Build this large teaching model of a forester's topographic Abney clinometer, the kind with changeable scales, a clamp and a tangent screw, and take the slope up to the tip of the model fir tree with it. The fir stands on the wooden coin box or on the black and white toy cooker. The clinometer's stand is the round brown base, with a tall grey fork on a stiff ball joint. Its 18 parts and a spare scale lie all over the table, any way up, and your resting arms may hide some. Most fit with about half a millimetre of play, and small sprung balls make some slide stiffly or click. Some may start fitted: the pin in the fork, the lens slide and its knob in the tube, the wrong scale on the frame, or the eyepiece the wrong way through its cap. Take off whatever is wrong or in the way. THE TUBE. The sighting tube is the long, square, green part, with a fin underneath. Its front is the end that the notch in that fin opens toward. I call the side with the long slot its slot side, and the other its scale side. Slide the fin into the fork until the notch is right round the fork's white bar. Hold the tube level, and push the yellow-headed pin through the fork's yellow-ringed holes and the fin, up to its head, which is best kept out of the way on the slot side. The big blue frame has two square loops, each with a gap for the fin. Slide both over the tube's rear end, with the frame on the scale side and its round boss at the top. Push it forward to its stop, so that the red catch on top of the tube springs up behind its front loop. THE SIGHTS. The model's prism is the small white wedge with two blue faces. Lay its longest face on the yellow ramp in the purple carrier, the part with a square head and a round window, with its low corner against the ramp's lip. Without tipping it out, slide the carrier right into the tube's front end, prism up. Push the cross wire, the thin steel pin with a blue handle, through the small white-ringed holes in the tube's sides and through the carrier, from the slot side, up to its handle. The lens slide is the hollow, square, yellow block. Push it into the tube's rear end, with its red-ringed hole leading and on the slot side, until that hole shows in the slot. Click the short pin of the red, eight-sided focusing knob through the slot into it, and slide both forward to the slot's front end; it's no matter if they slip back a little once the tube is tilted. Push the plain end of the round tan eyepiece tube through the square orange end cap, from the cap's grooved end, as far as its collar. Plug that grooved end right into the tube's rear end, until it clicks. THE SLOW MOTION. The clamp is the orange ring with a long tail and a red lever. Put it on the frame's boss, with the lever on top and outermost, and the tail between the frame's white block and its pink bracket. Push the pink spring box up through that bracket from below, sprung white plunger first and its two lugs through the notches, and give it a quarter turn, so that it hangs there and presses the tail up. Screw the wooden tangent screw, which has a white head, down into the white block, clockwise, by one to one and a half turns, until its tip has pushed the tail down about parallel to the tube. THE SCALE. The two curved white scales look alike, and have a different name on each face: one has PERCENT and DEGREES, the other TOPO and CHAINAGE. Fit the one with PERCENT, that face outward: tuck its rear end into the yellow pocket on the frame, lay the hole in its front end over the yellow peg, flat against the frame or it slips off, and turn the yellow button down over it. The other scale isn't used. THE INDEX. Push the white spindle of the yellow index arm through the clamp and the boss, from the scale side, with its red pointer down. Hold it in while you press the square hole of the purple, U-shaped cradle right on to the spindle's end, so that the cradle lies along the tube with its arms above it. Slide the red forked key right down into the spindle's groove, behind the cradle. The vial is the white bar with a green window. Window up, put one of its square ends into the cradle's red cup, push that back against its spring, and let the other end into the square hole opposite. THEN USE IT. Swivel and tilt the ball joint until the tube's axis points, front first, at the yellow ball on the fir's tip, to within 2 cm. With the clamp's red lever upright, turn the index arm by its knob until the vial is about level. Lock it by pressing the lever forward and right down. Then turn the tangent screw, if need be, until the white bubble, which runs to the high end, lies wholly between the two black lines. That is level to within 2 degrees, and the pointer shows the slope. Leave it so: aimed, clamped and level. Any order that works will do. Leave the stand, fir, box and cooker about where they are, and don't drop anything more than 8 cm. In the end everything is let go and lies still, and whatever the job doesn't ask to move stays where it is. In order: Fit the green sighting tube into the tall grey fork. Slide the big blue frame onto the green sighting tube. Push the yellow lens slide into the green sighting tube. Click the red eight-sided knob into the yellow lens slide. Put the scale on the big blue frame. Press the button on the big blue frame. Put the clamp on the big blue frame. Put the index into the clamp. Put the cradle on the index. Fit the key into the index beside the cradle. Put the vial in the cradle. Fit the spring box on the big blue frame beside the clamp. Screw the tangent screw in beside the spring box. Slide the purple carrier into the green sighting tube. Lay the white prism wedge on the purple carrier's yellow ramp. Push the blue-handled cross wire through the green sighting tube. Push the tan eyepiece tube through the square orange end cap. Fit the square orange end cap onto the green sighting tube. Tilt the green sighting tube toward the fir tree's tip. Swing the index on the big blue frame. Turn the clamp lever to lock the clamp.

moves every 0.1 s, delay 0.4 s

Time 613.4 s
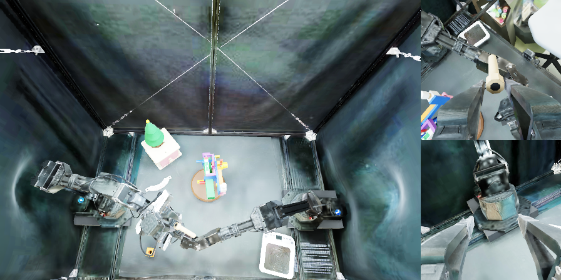C564 R441767281407505536536521591054 L479711274570562465438528427021

R511552457507489491500
R512547461507490492500
R512542465506491493500
R511533470506492494500
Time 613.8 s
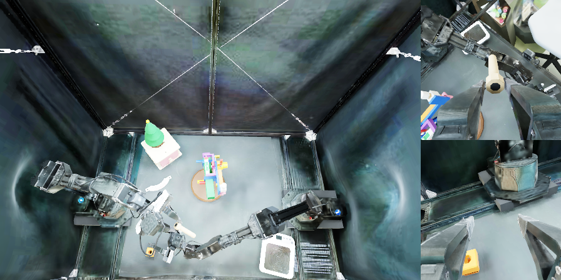C564 R443785268404514525527511596054 L479711274570562465438528427021

R509526476505493495500
R506515483504495498500
R504507489503497499500
R502502492502497500500
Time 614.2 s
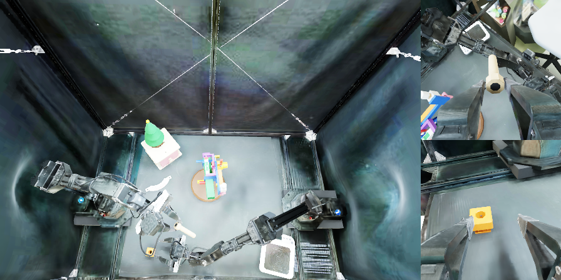C564 R447800258404522517519504598054 L479711274570562465438528427021

R501499493502498501500
R501498493502498501500
R501499493502498501500
R501498493
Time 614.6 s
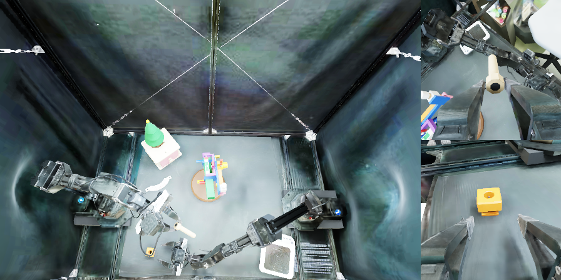C564 R448804255404525515516502599054 L479711274570562465438528427021

R501499495
hold
hold
hold
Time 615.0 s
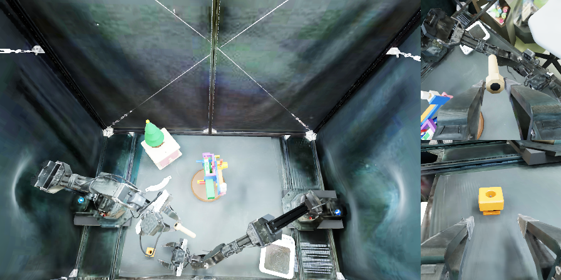C564 R448804254404524514515501599054 L479711274570562465438528427021

hold
R492504502
R485507503
R482505503
R481499507
R483497509
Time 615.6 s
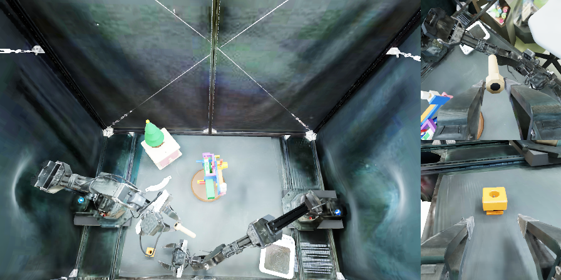C564 R448805253404524514514500599054 L479711274570562465438528427021

R486496507
R487495505
R489495504
R490496504
